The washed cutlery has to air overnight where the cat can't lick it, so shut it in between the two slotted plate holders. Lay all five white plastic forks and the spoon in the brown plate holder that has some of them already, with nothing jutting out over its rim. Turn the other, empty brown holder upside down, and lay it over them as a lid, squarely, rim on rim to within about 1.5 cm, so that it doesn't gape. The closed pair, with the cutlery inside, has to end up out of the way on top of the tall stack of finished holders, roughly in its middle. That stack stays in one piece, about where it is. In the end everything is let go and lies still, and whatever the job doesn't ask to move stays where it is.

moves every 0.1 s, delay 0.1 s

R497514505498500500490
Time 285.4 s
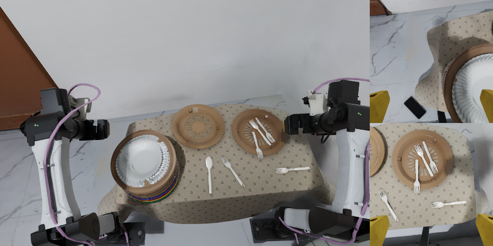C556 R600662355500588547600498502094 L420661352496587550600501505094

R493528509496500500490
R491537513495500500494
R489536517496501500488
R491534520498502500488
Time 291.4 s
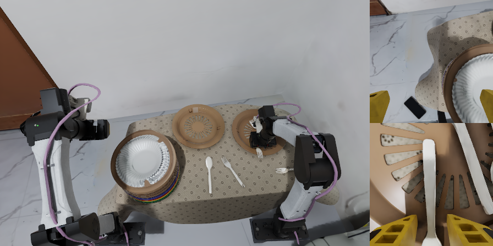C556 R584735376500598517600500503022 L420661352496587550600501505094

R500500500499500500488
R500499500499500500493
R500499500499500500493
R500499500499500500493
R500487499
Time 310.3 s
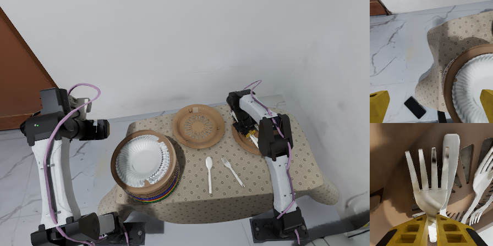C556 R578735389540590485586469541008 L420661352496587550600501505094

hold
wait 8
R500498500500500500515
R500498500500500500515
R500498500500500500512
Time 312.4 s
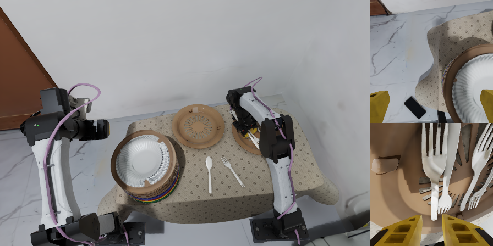C556 R575728383537591483586473543021 L420661352496587550600501505094

R472493476509497512506
R473498476509498512500
R471498477510497513500
R469499478511498514500
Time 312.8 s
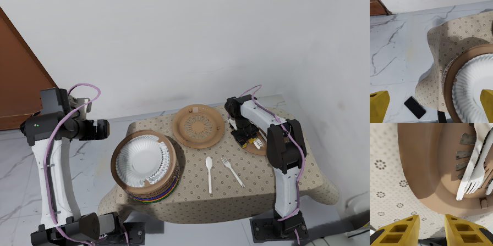C556 R570726370530594485587480546026 L420661352496587550600501505094

R471499478510498514500
R470498478510498515506
R469499479510499514506
R471499479509499514500
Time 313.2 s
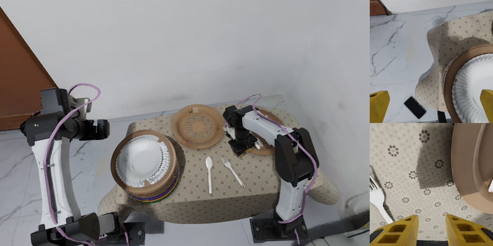C556 R563726359520598490586488549030 L420661352496587550600501505094

R476498488508500511500
R480498492508500510500
R482499494507501509500
R483499491506500508500
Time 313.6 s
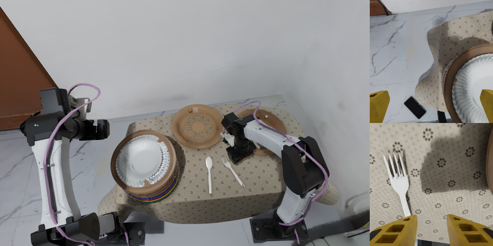C556 R559726352511599494586493551032 L420661352496587550600501505094

R483498493506500507500
R485498496506501507500
R487498497505501506500
R488498497505501506500
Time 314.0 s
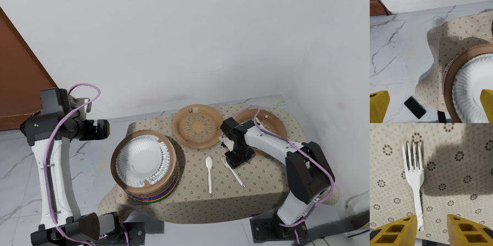C556 R556726348507600496586496552032 L420661352496587550600501505094

R488498497505501506500
R488498497505500506500
R489497499504501505500
R491497502504501504500
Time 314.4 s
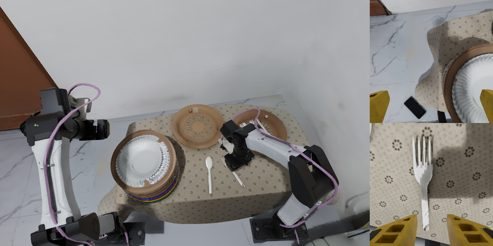C556 R554726345504600497585498552032 L420661352496587550600501505094

R493498503504501504500
R494498503504501503500
R494498503504501503500
R494497504503501503500
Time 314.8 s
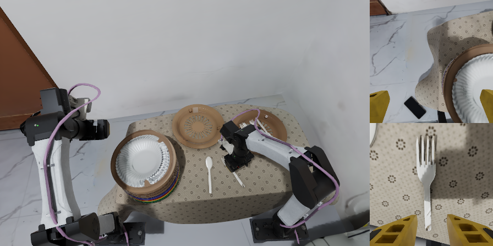C556 R554726345503600497585499552032 L420661352496587550600501505094

R495498504503501503500
R496499503
R498500501
hold
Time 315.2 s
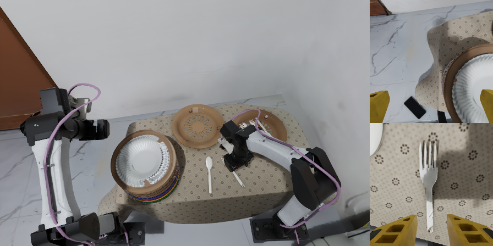C556 R553726346501600499586500551032 L420661352496587550600501505094

hold
hold
hold
R499509501
R498517501500501499500
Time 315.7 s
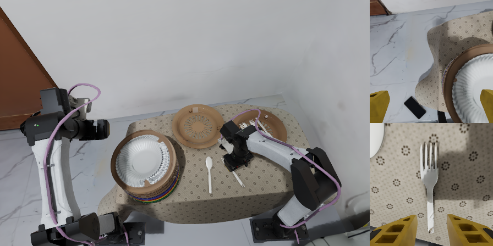C556 R552726346500600500586500551032 L420661352496587550600501505094

R498517501
R498520502
R498520504499502499500
R499521504
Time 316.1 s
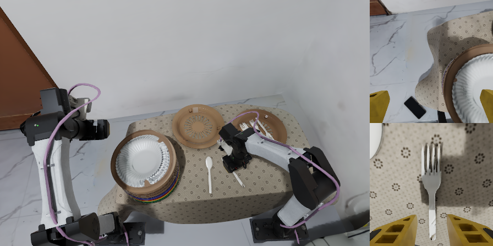C556 R551729346500600501586500550032 L420661352496587550600501505094

R499519503
R500517502
R500516501
R501515501
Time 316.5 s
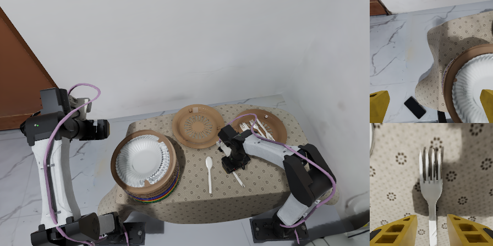C556 R551733346500600501587500549032 L420661352496587550600501505094

R501516500
R501516500
R501513500
R501510500
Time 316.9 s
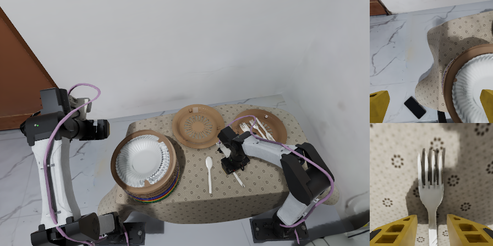C556 R551736346500600501587500549032 L420661352496587550600501505094

R501508500
R501507499
R502507499
R502507499
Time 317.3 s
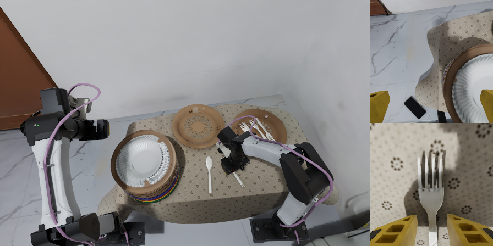C556 R551737347499600501587500549032 L420661352496587550600501505094

R502506499
R501504500
R501502500
R501502500
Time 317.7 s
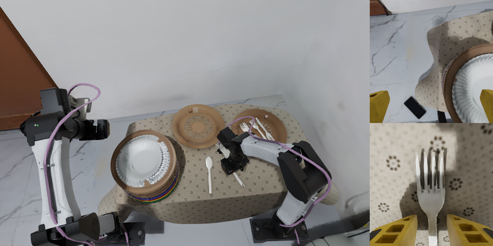C556 R551738346500600500587500549032 L420661352496587550600501505094

R501502500
R501502500
R501502500
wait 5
R500502500500501500468
R500502500500501500468
R501501499499500500487
R501501499499500499492
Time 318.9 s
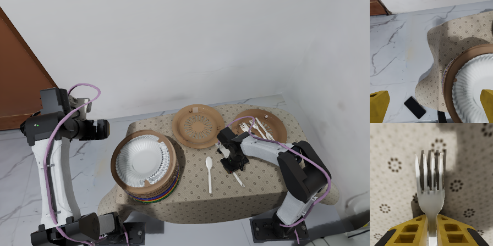C556 R551738346500600500587500549009 L420661352496587550600501505094

R501501499499500499492
R501501499499500499492
R501489499
R501476499
R501464500
R500453502
R500460501
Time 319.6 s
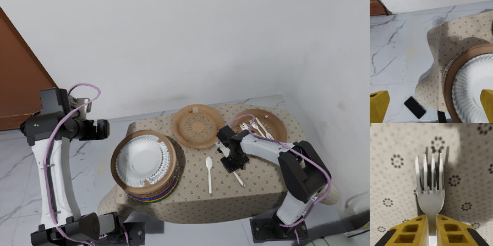C556 R551735346501600498587500549009 L420661352496587550600501505094

R501470499
R502481497
R502486498
R500486501
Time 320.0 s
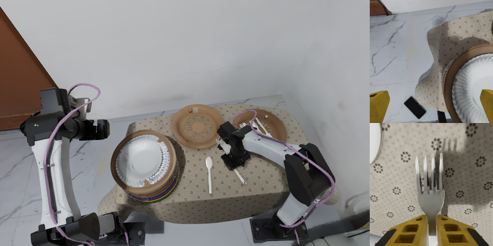C556 R551729346501600497587500549009 L420661352496587550600501505094

R499486502503500502492
R499486503503500502492
R499489503503500502492
R499494503
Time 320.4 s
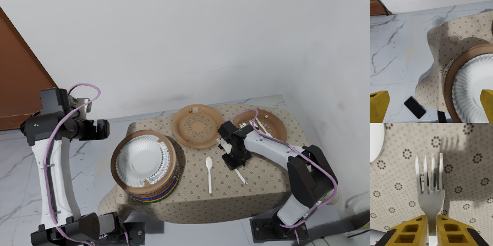C556 R551726346501600499587500549009 L420661352496587550600501505094

hold
hold
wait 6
R509501512
R519501523500501500492
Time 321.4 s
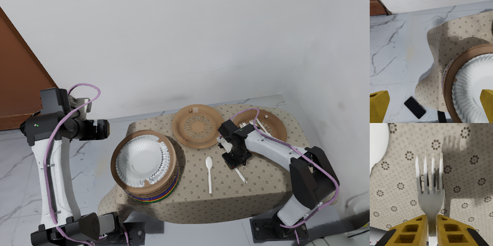C556 R551725347500600500587500549009 L420661352496587550600501505094

R527502531
R530504533499501499492
R529504531
R528504530498498499492
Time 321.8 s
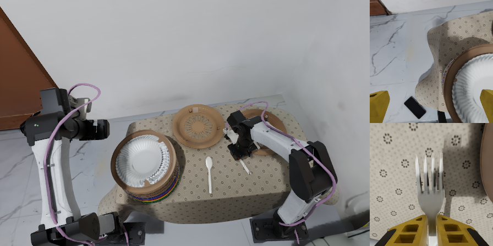C556 R558725357499600501589500545009 L420661352496587550600501505094

R529504529498498499492
R530504529
R529504528498498499492
R529504528498499499492
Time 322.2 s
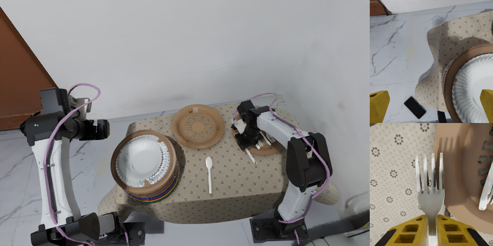C556 R567725369499600502590500544009 L420661352496587550600501505094

R530504528497499499492
R530505527497499499492
R530506527497499499492
R530507525496499499492
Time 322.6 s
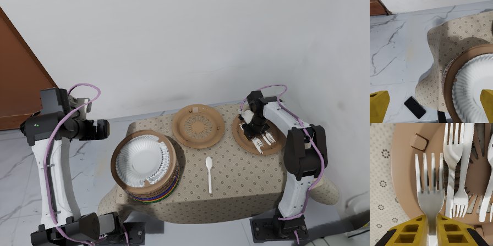C556 R576724381499600503591499542009 L420661352496587550600501505094

R527507524496499499492
R519507514496498499492
R515513508496498499492
R512517504495498499492
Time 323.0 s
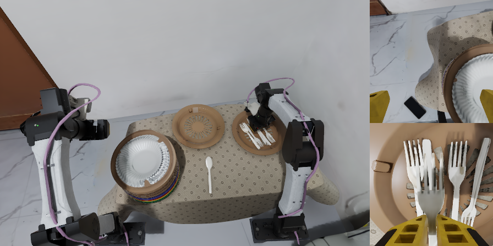C556 R583725391500600504591498542009 L420661352496587550600501505094

R512520507496499500492
R511518505497500500492
R508517501
R503515501
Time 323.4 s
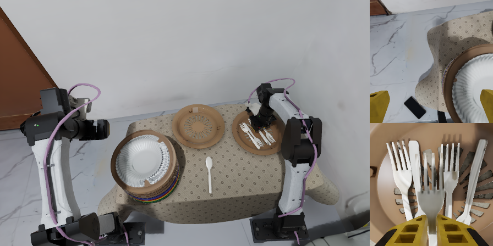C556 R586728393500600501591499542009 L420661352496587550600501505094

R501517500
R501520499
R501522497497499500492
R501523495496499500492
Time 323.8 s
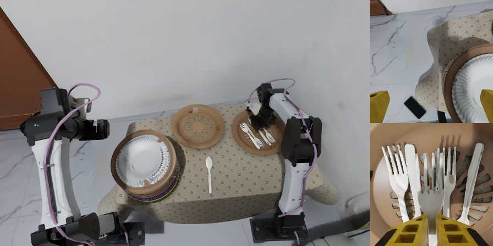C556 R586729394500600503591499542009 L420661352496587550600501505094

R501522494496499500492
R501519494496500500492
R501516494497500500492
R501515494497500500492
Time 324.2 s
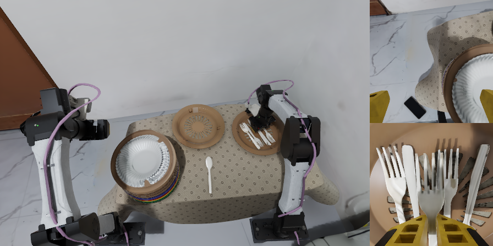C556 R586732394500600502590499543009 L420661352496587550600501505094

R501515493497500500492
R501513493496500500492
R501511494497500500492
R501507497
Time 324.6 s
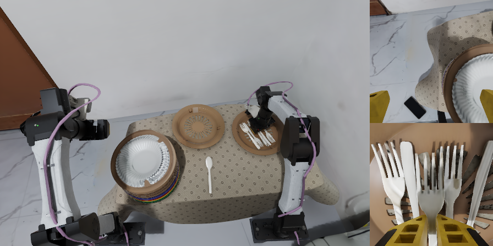C556 R586734394500600501590500543009 L420661352496587550600501505094

R501504498
hold
hold
hold
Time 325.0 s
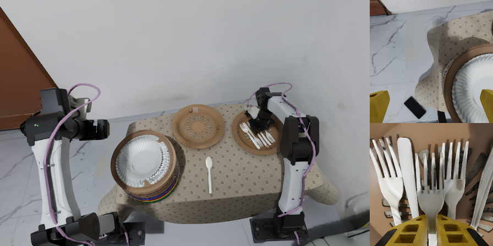C556 R587735393500600500590500543009 L420661352496587550600501505094

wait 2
R500500499499500500514
R500500499500500500514
R500500500500500500512
hold
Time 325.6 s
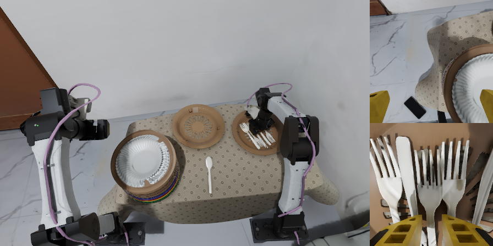C556 R587736393500600499590500543021 L420661352496587550600501505094

R500498501
hold
R499481500
R498463499
R487460491501502500500
R475463483502505500500
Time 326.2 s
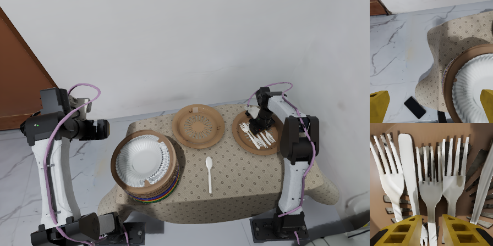C556 R587733393500600498590500543022 L420661352496587550600501505094

R472470477501506500500
R465478473501507500500
R463485473501509500500
R467489474502510500500
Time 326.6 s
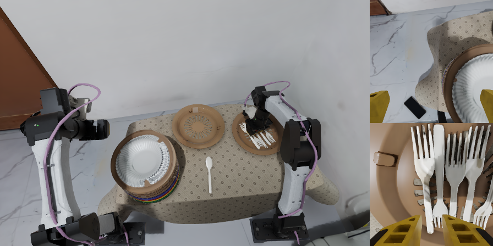C556 R579728386501600497592500539022 L420661352496587550600501505094

R465489477504511500505
R464487479505511501505
R466487482506511501500
R465488480505511501500
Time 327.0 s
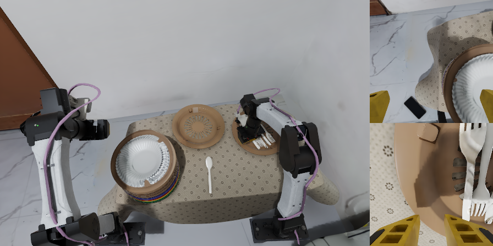C556 R569728376501600495594500533026 L420661352496587550600501505094

R464489479505512501500
R466490479504512501500
R464489479505512502500
R464489478505512502500
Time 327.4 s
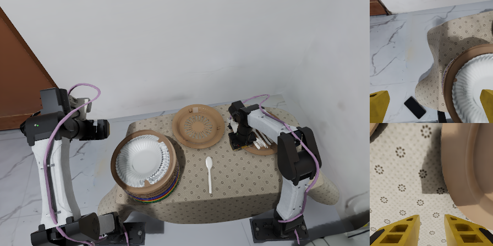C556 R559728367502600496597499526026 L420661352496587550600501505094

R465489479504511502500
R464489478504512502506
R463490477504512502506
R466491476504512502500
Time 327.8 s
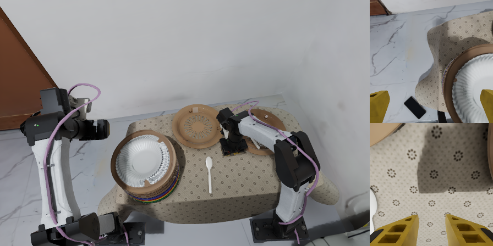C556 R549728360502600497598498519030 L420661352496587550600501505094

R465491475503512502500
R466490477503512503500
R468490478503512503500
R477490484503510503500
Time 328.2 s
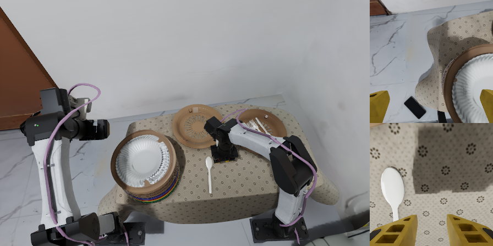C556 R539728351503600497599498511031 L420661352496587550600501505094

R480490486503509503500
R482490489503508503500
R482490488503507503500
R483490488503506502500
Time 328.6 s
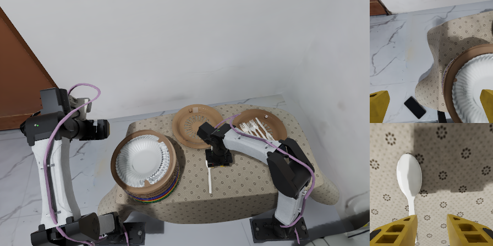C556 R533728347502600497600498505031 L420661352496587550600501505094

R486490491503506502500
R488490492503505502500
R489491494503504502500
R489491494503504502500
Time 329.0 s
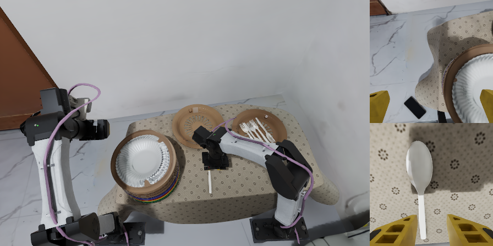C556 R530728343502600498600498501031 L420661352496587550600501505094

R489491494503503503500
R490491495503503503500
R492491497502502502500
R494491498502502502500
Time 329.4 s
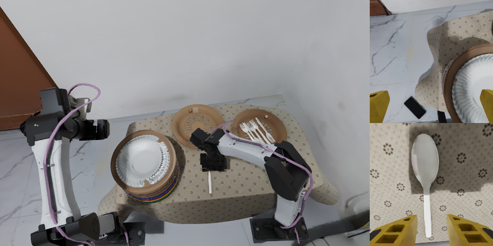C556 R528728342502600498600498499031 L420661352496587550600501505094

R495491499502502502500
R495490499502501502500
R495491499502501502500
R496491499
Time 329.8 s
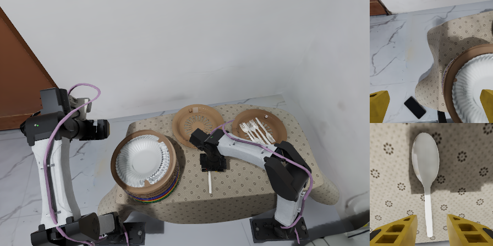C556 R528728342502600498600498498031 L420661352496587550600501505094

R497491500
R498493501
R499496501
hold
